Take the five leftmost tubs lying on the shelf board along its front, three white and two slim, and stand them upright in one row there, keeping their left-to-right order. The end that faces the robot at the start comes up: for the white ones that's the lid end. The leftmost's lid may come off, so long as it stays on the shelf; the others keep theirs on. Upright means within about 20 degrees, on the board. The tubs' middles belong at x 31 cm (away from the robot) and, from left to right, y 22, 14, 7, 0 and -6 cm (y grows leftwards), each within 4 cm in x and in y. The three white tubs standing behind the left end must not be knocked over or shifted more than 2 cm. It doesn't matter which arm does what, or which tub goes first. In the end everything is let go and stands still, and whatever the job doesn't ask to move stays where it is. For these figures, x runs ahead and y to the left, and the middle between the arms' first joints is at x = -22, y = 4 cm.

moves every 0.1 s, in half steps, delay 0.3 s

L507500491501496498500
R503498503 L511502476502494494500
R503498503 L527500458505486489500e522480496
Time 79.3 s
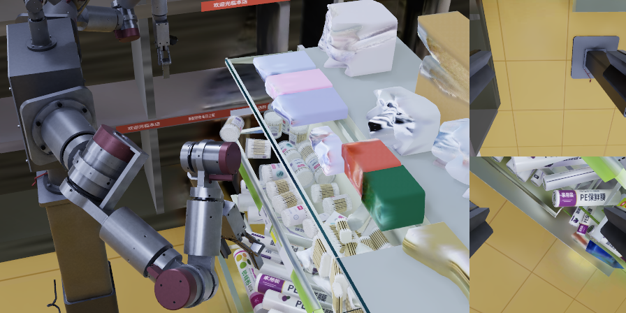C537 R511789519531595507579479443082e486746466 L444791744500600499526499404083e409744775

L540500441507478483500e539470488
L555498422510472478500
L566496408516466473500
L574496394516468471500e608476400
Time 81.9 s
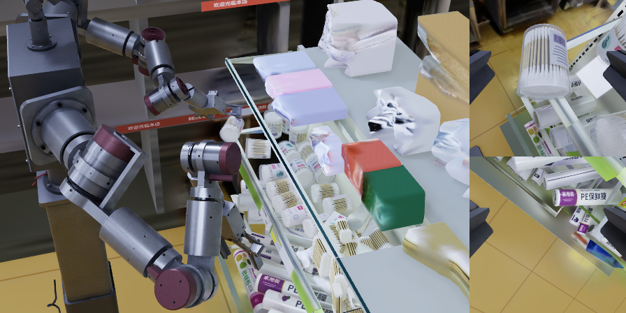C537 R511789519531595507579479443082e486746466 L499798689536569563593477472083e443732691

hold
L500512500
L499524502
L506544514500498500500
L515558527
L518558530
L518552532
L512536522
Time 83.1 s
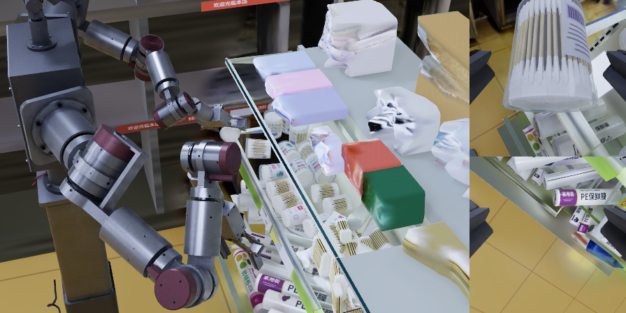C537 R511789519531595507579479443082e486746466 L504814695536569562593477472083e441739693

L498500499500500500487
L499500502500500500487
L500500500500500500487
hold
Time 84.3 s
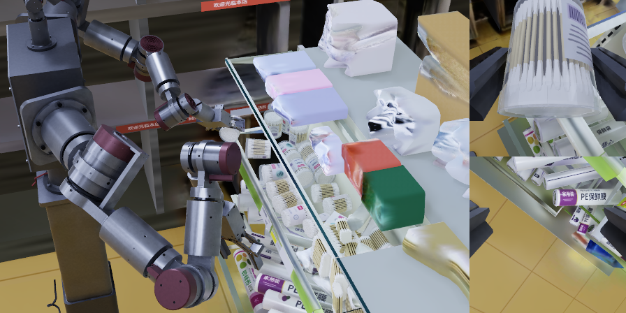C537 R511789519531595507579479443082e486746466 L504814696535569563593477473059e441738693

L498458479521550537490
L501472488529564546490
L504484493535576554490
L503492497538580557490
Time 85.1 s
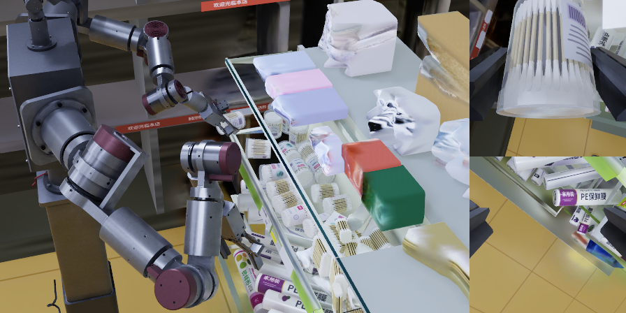C537 R511789519531595507579479443082e486746466 L503804689543570557530549418059e446728697

L505496497544580550490
L505496497545582548490
L505496497546580549490
L512498503549580547490
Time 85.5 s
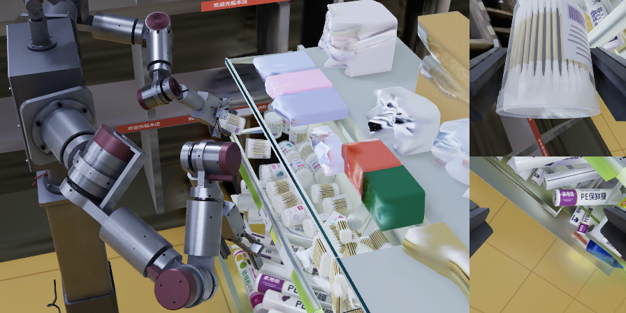C537 R511789519531595507579479443082e486746466 L503804687548571552456571444059e448722700

L517500507548580545490
L525504513550580543490
L532506519551580541490
L536510521545572538490e504490528
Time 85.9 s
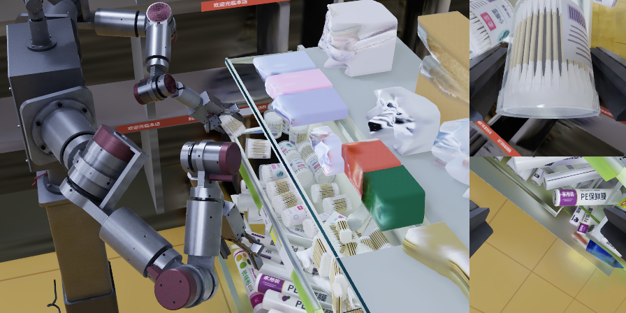C537 R511789519531595507579479443082e486746466 L505804687552571547416553513059e449716703

L535514523541564532490e503496526
L527520520531546523490
L526522520521530514490
L519522514509514507490
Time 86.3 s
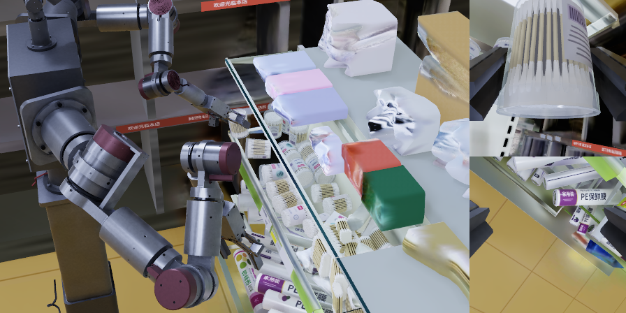C537 R511789519531595507579479443082e486746466 L512807691556571542432511572059e450713708

L514522510
L507518504
L501514502
L500508500
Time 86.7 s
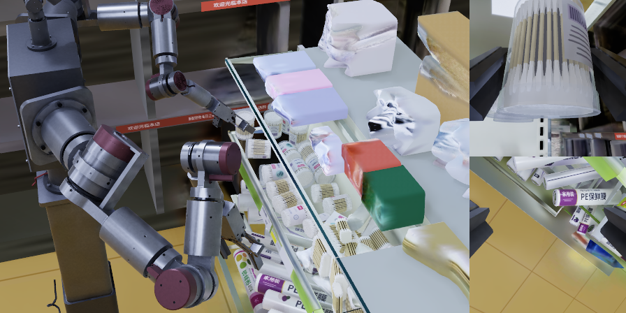C537 R511789519531595507579479443082e486746466 L516811694557571541441500581059e451713710

L498504501
L496504501
L498504499
L498504499
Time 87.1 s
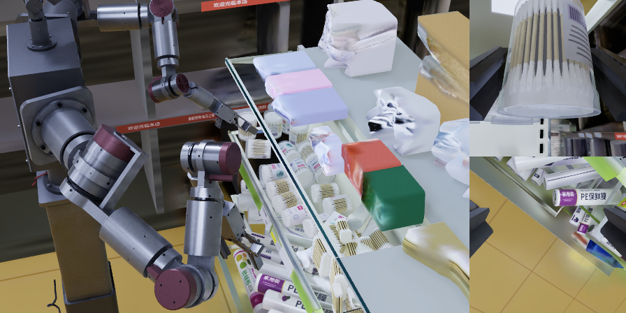C537 R511789519531595507579479443082e486746466 L517812695558570541441501581059e451714710

L496504499
L496504499
L498504501
L498504501502500501518
L496504499502500501518
L498504501500500500514
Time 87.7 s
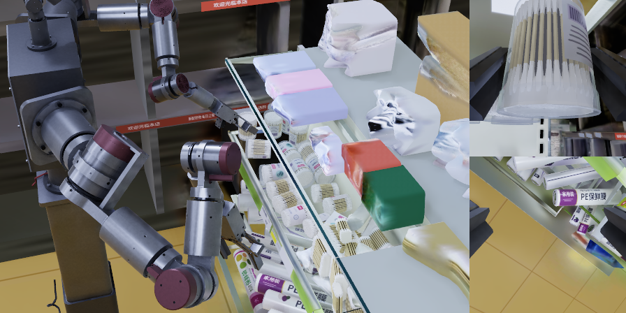C537 R511789519531595507579479443082e486746466 L517812695558570541441501581059e451715710

hold
hold
hold
hold
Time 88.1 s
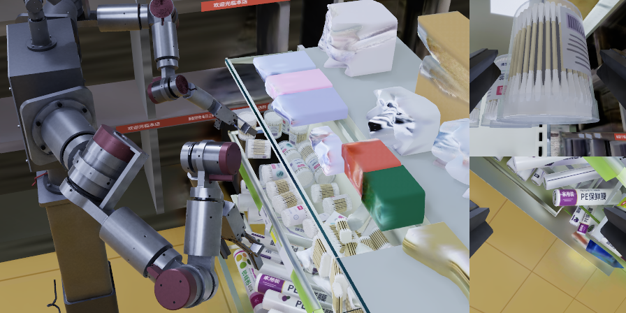C537 R511789519531595507579479443082e486746466 L516813695557571541442500581075e450715709

L491488493
L483480487
L468456474
L452436463
L460438451502514501500
L469450441504528501500
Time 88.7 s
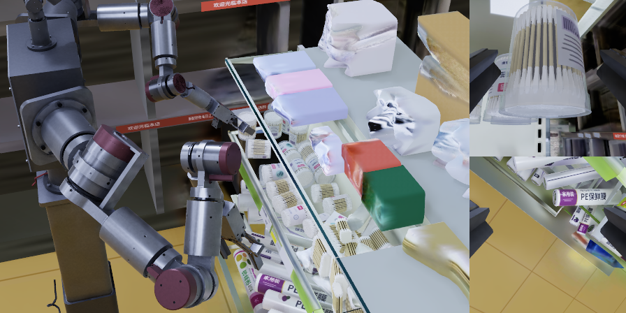C537 R511789519531595507579479443082e486746466 L512809692557571542441500581075e450712709

L490474433506546502500
L508494427508562502500
L513502433508562502500
L515504440506558500500
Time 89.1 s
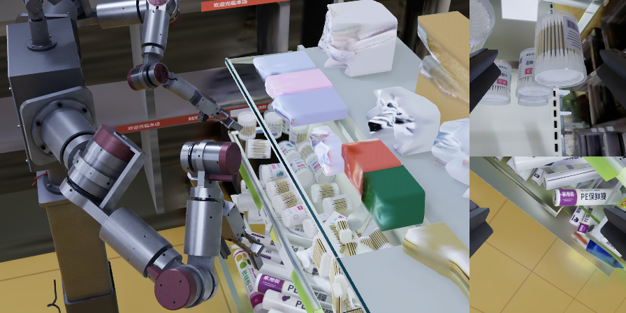C537 R511789519531595507579479443082e486746466 L505799679564571531460497591075e450705709

L512504458504540499496e502506536
L507502477502522501500
L503502490499510502500
hold
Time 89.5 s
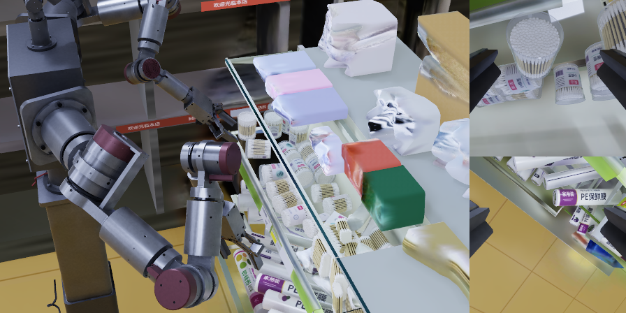C537 R511789519531595507579479443082e486746466 L508800666571570507500490600075e450703714

hold
hold
hold
L517510499
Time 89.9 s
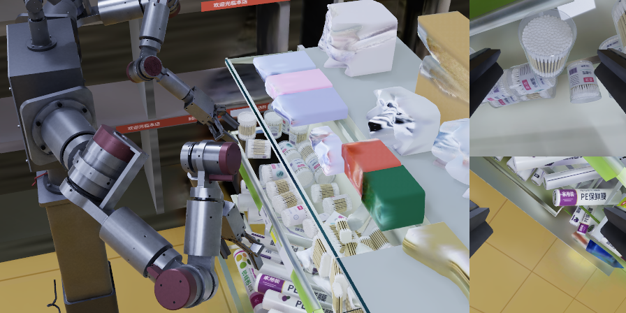C537 R511789519531595507579479443082e486746466 L508800665570571504504491599072e450704716

L536520498
L552530500
L563540499
L556548501
L545550502
L527538499
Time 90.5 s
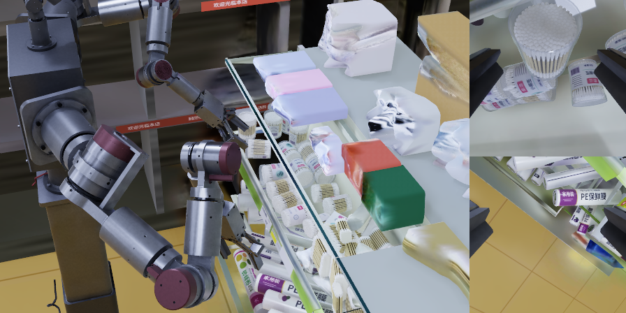C537 R511789519531595507579479443082e486746466 L519806666571571504504491599072e451708716

L515526500
L506514500501500498473
L500504500501500498473
L498500499500502500483
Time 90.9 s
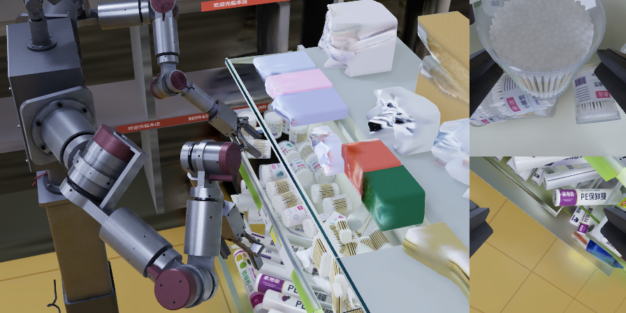C537 R511789519531595507579479443082e486746466 L526813666570571504504491599072e451713714

L500500500500500500487
L500500500500500500486
L500500500500500500486
hold
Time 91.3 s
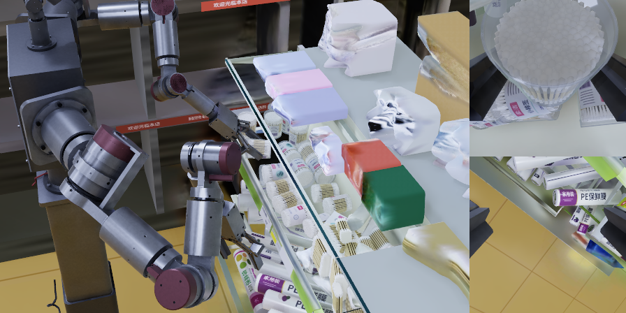C537 R511789519531595507579479443082e486746466 L526814665571570503505490599059e451714713

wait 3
L496494499
L494488500499502502490
L487472502493492502490
L482456505485482500490
L482456503471466498490
L483460508461450497490
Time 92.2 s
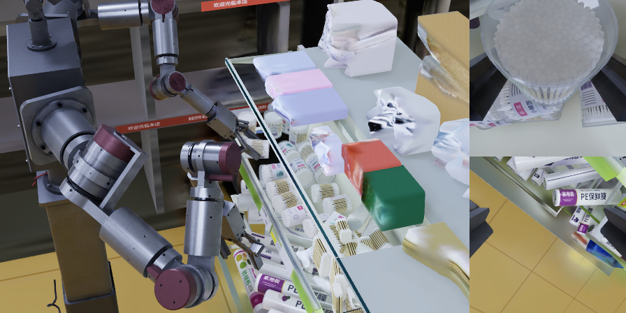C537 R511789519531595507579479443082e486746466 L524812665570571503503492600059e451713714

L485476508449434496490
L491488510440422493490
L491500510438420491490
L491504510436420490490
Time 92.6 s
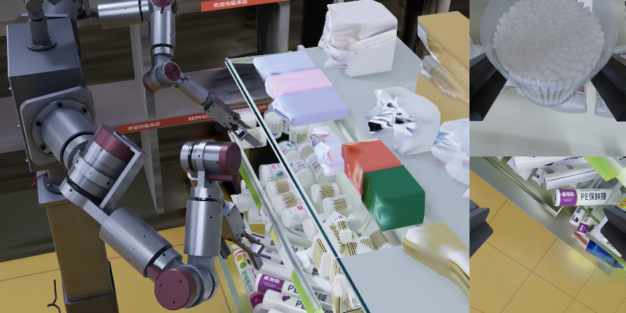C537 R511789519531595507579479443082e486746466 L521803667570571508466523591059e451713717

L491506510437420488490
L492506512439420487490
L490506512440420485490e487560486
L493506510438420482490e484558483
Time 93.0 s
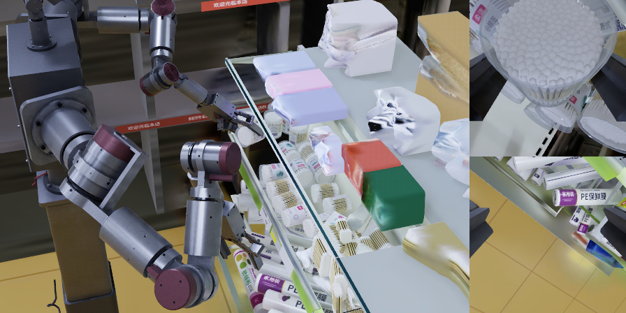C537 R511789519531595507579479443082e486746466 L520802670569571517428562532059e449722716

L491510510439418481490
L491506510441420479490
L494506507440420477490
L498506508441420475490
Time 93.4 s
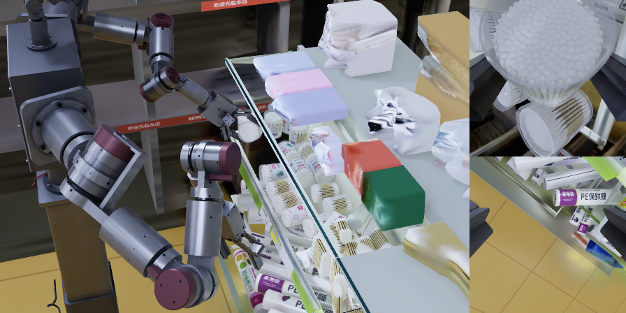C537 R511789519531595507579479443082e486746466 L520802673566571526443569455059e447733713

L501510504443420473490
L504514501444418471490
L503518497451428474490
L505520495457438475490
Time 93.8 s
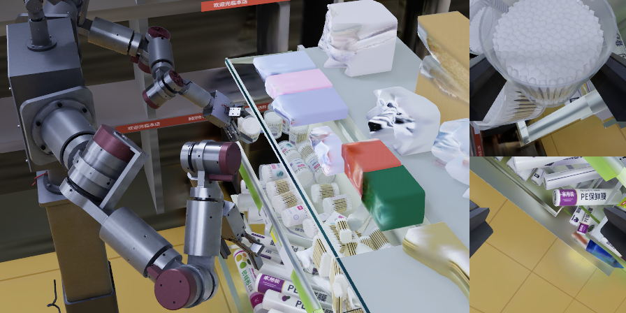C537 R511789519531595507579479443082e486746466 L520803676562571533501541409059e443740706

L505524497468454481490
L505526497480470488490e496498478
L503524497491486495490e501492488
L504518499
